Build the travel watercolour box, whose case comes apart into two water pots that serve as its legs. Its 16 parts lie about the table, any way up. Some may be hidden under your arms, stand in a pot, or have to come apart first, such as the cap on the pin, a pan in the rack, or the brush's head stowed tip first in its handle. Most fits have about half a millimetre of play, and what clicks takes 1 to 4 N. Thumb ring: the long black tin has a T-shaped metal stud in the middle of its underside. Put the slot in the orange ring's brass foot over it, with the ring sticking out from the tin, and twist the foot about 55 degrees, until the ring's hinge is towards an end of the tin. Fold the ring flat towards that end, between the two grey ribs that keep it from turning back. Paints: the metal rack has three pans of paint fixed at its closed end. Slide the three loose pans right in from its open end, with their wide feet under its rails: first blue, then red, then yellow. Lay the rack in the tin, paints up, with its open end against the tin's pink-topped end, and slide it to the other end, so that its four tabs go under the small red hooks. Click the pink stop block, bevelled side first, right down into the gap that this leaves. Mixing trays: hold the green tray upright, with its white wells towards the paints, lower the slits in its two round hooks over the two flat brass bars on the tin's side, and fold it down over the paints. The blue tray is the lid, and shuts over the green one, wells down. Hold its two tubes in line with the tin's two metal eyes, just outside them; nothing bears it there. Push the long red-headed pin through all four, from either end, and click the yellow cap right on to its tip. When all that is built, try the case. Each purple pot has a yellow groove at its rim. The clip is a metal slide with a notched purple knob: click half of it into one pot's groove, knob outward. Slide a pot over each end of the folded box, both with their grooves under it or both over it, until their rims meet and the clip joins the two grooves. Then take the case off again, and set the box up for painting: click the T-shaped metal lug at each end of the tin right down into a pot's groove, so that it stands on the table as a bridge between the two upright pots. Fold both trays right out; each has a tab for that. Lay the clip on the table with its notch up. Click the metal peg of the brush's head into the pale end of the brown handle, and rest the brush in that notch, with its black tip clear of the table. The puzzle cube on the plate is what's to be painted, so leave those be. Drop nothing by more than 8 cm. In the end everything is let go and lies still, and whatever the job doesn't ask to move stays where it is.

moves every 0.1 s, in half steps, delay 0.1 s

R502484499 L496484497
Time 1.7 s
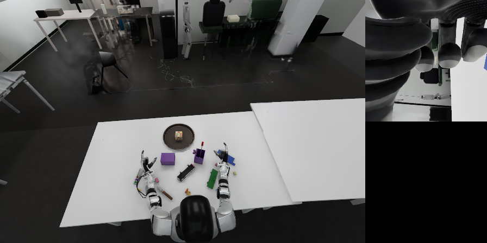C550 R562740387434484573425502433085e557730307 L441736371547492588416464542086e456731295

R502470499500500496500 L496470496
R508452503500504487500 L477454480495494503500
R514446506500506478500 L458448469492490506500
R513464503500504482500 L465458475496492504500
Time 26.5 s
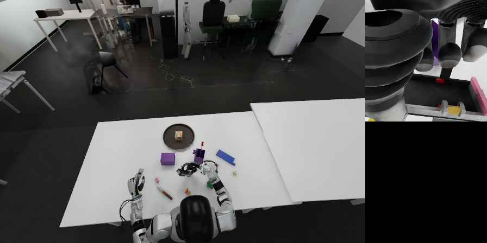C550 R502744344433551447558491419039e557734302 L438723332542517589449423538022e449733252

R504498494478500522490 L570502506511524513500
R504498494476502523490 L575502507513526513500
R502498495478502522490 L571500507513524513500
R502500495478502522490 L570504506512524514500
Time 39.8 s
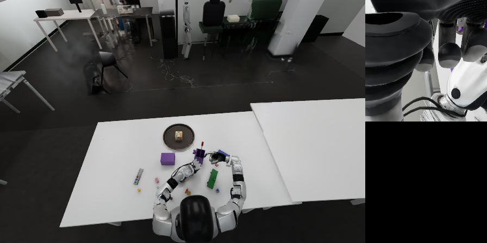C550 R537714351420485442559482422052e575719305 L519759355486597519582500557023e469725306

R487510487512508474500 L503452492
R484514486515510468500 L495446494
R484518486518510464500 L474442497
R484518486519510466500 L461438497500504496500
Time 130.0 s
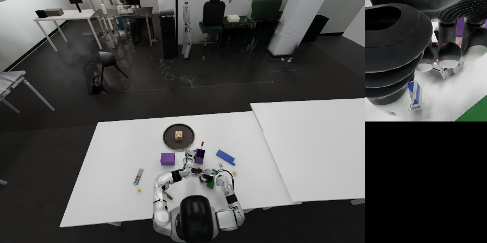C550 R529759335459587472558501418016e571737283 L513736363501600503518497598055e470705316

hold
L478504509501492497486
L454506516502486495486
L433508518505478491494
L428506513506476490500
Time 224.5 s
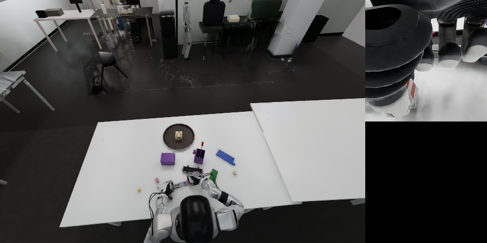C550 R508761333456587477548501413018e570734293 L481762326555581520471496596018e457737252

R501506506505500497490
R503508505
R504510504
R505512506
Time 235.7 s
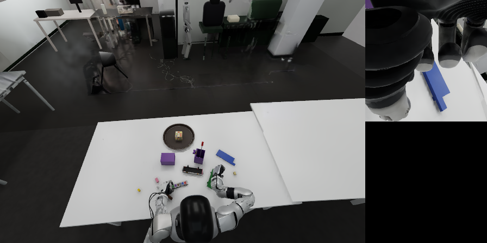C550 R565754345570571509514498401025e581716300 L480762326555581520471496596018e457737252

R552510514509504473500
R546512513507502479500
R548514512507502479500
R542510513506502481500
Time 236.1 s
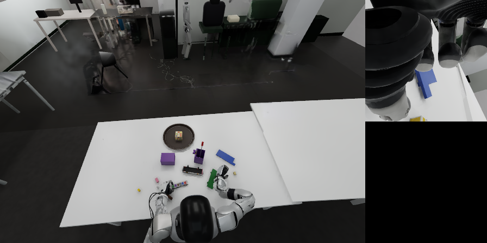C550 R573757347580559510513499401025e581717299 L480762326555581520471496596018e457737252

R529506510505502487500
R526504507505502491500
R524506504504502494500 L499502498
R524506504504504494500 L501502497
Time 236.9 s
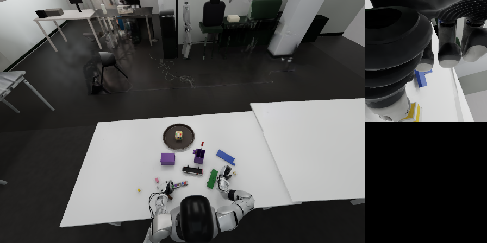C550 R580761349585552512513501401025e581719298 L480762326555581520471496596018e457737252

R517500503502504495500 L501504497
R510498502 L499502498
R509494505
R510492506
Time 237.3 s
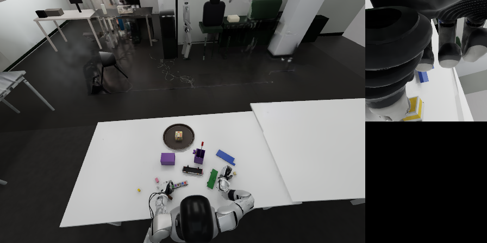C550 R581762348585551511513500401025e580719299 L480762326555581520471496596018e457737252

R508492507
R506494504
R505496502
hold
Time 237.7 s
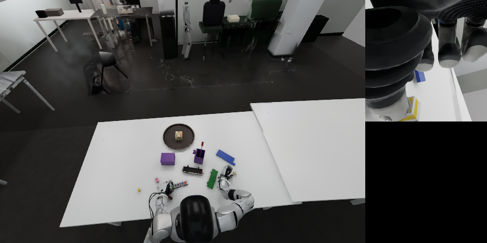C550 R582761349586550511512501401025e580719299 L480762326555581520471496596019e457737252

hold
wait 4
R507504501
R516508501
R522512500
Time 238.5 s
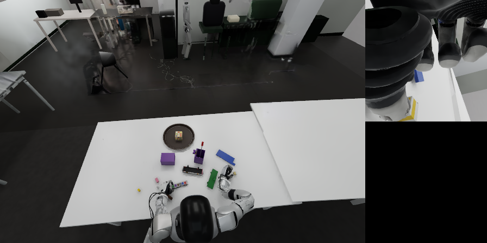C550 R583761349586550511512501401025e580719299 L480762326555581520471496596019e457737252

R525512501
R522512500
R520512499
R513510498
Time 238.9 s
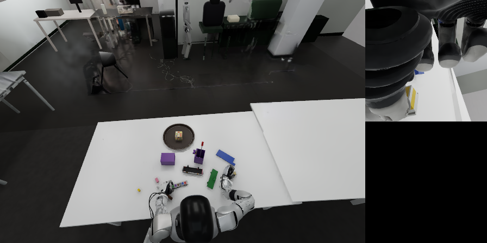C550 R586763350586550511512501401025e581719298 L480762326555581520471496596019e457737252

R506506499
R501504497500500500472
R500504496500500500472
R500504496500500500485
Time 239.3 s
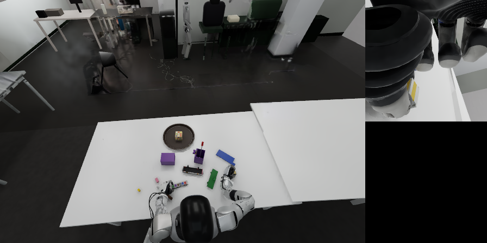C550 R588763350586550511512502401018e581719297 L480762326555581520471496596019e457737252

R498504496498500501485
R498504496498500501485
R499498498
R499488498
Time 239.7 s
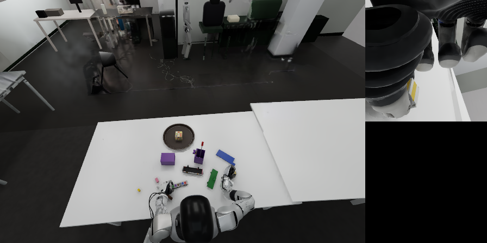C550 R588763350586550511512502401018e581719297 L480762326555581520471496596019e457737252

R499482498
R496476502
R495482503
R496490504
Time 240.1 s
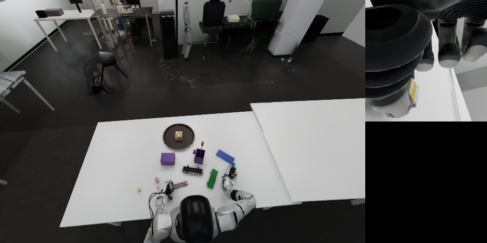C550 R588761349586550509511501401018e582718297 L480762326555581520471496596019e457737252

R497494504
R498494505
R498492505
R498492505
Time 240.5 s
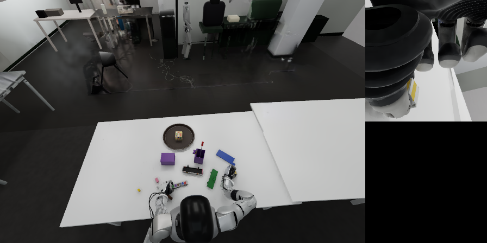C550 R588761349586550510511500401018e582717297 L480762326555581520471496596019e457737252

R499496503
hold
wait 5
R485494496497498508490
R471488495495496516490
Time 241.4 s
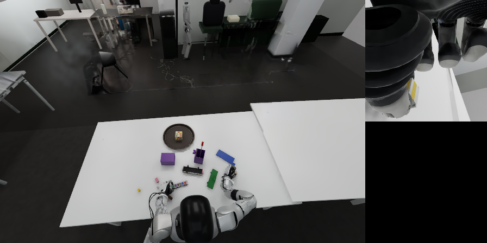C550 R588760349586550511512501401018e583716297 L480762326555581520471496596019e457737252

R451484486491494527490
R437484482486494536490
R431484478486494543490
R427488478485492546490
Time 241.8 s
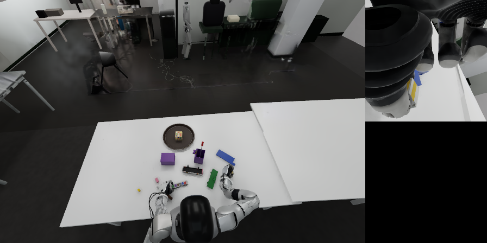C550 R580756348577563512516499401018e585712297 L480762326555581520471496596019e457737252

R427490478485492546490
R427490478485492546490
R427490478485492546490
R427490478485490546490
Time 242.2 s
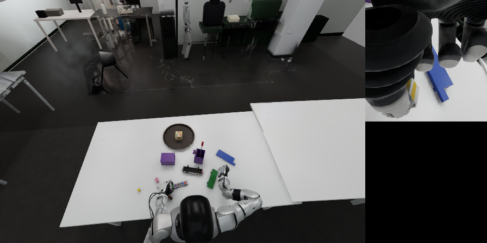C550 R568754344557582508521495402018e586709296 L480762326555581520471496596019e457737252

R425492479485490546490
R425492479485490546490
R427496478485490546490
R426498476484490544490
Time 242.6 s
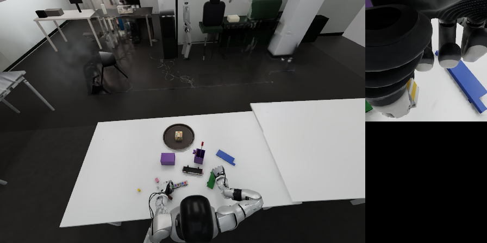C550 R556752341533594504528494404018e587708296 L480762326555581520471496596019e457737252

R424500477484490544490
R422502478485490546490
R422504478485490546490
R421502481485490546490
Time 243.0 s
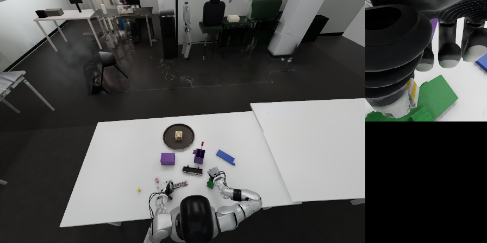C550 R544753337508600497534494406018e586710295 L480762326555581520471496596019e457737252

R418504483485490546490
R418506483485490546490e479550495
R417512485486490543490e475556495
R421512490489492541490
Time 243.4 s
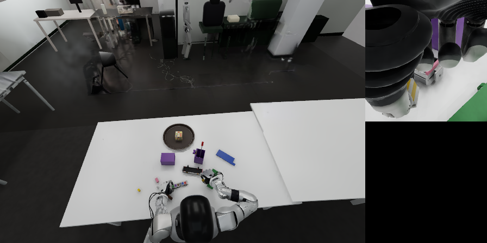C550 R529754334482597487541495409018e583717295 L480762326555581520471496596019e457737252

R446508495492494529490
R455510495491496522490
R456512497493496521490
R454514494493496521490
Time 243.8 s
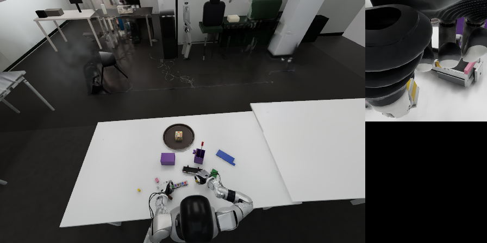C550 R519756334466593482545499411018e579724295 L480762326555581520471496596019e457737252

R463514494493496517490
R475508495495498512490
R479508495495498509490
R479508495495498507490
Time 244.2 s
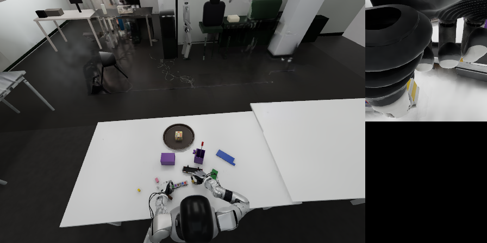C550 R514758334459589481545501411018e576727296 L480762326555581520471496596019e457737252

R477510494495496507490
R479508495495498507490
R479506497496498506490
R479504497496498506490
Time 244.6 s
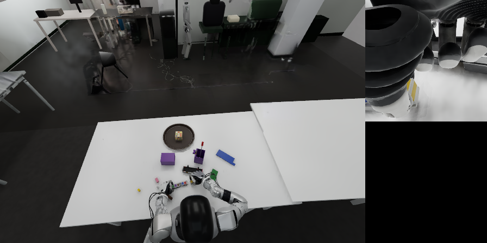C550 R512760334458588479546501411018e574728296 L480762326555581520471496596019e457737252

R483504497496496506490
R487500497498498505490
R490498494
R490496494
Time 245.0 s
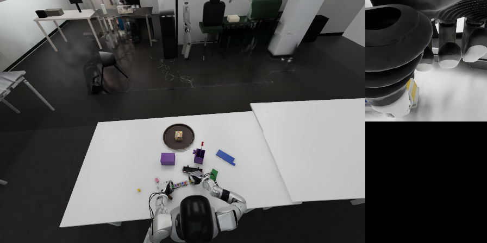C550 R510761335457588478546501411018e573729296 L480762326555581520471496596019e457737252

R490496494
R490496494
R493496495
R496496496
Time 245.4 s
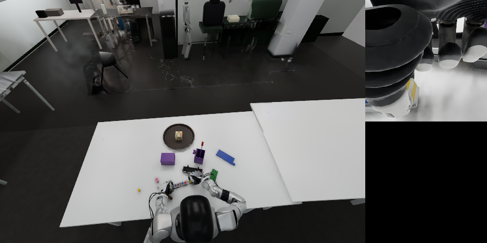C550 R510761334456587478546501411018e573729296 L480762326555581520471496596019e457737252

R496498497
hold
hold
hold
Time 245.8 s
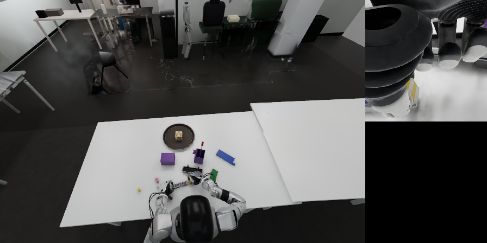C550 R509761334455587478547501412018e573730297 L480762326555581520471496596019e457737252

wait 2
R496502502501498497490
R493502504502498495490
R493504504504496494490
R495506503504496496490
R497506504505496497490
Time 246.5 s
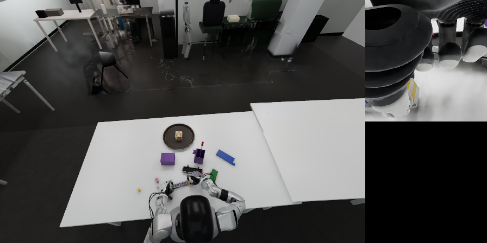C550 R508761334456587477548501412018e572730297 L480762326555581520471496596019e457737252

R497504504506498499490
R497506504
R499506503
R500508500
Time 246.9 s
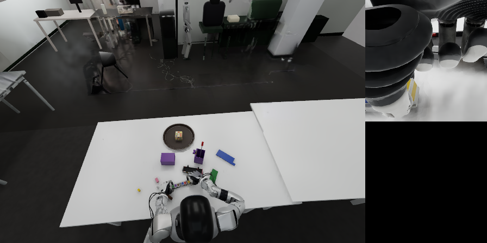C550 R507762334456587478548502412018e571730297 L480762326555581520471496596019e457737252

R500508500
R499506503
R500506504
R500506504501500497490
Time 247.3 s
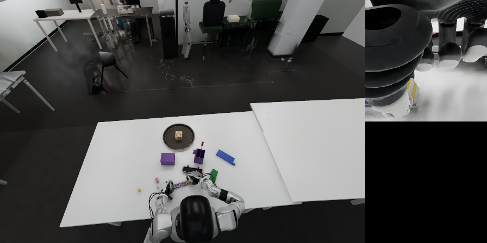C550 R507762335456587479548504413018e571730297 L480762326555581520471496596019e457737252

R501506506501502497490
R502506504501512497490
R504506503501518497490
R504506500501524497490
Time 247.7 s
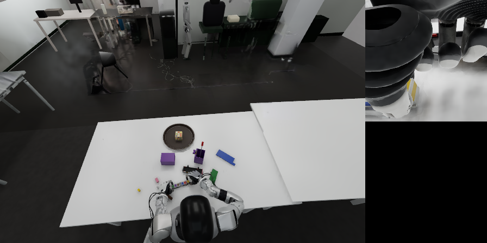C550 R506762335455587481546504411018e570731297 L480762326555581520471496596019e457737252

R504506498501524497490 L501502497
R504506498500524496490 L501502497
R505506497500522496490
R505506497503516496490 L501502497
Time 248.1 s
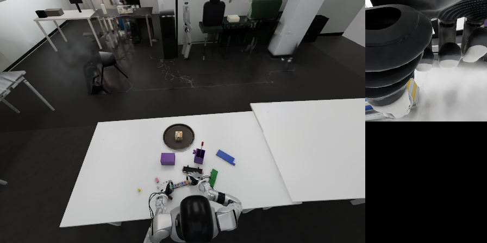C550 R506762335452587487533504406018e568734295 L480762326555581520471496596019e457737252

R506506495504512498490 L501502497
R504506496501508497490 L501502497
R502506495496506496490 L501502497
R500506496493502495490 L501502497
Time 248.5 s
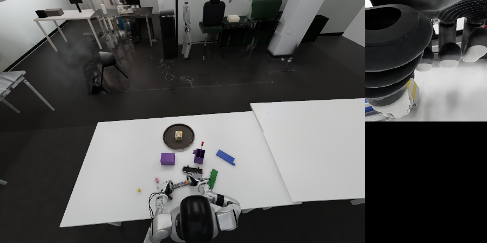C550 R506762335451587491526505404018e566736294 L480762326555581520471496596019e457737252

R500506496493498495490 L501502497
R497506495500496496490
R497506495506496499490 L501502497
R495504494504496498490 L501502497
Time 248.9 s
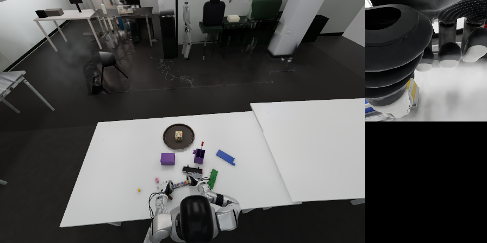C550 R506762335452587490526503403018e565736295 L480762326555581520471496596019e457737252

R496504496501498497490 L501502497
R495504494496500496490 L501502497
R495504494496502496490 L501502497
R495504494 L501502497
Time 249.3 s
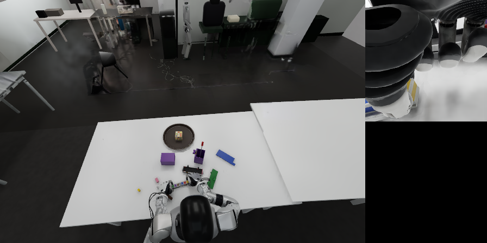C550 R505762334452587491525504403018e565736295 L480762326555581520471496596019e457737252

R495504494501498497490 L501502497
R495504494 L501502497
R496502496 L501502497
R497504495 L501502497
